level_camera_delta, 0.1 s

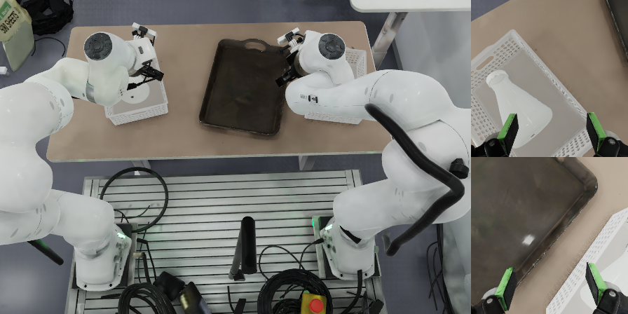R 196 1025 786, -15 89 44, 82 -14 56, 81. L -287 995 775, 11 87 48, 91 10 -39, 81. Camera 1153, 1 91 42, 100 -1 0

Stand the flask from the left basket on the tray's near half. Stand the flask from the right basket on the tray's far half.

R525493515489515496500 L484499517488486503500
